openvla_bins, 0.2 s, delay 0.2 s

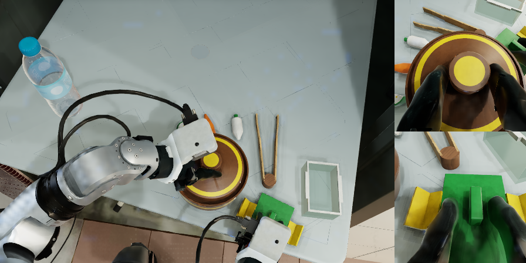R 131 170 650, 40 -50 77, 89 41 -20, 25. L 21 50 598, 71 8 70, 31 86 -41, 36. Camera 681, 0 -44 -90

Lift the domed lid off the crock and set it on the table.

129 124 119 128 129 128 94 128 128 125 128 128 128 0
